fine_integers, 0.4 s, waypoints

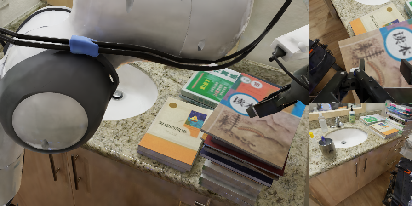R 523 224 334, -36 44 -82, 82 57 -6, 60. Camera 210 -266 813, 13 72 -68, 99 -10 8
52317,22418,33372,-12143,-22581,-3023,5986

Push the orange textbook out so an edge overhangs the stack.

50026,19595,33162,-14714,-16451,-3019,5994
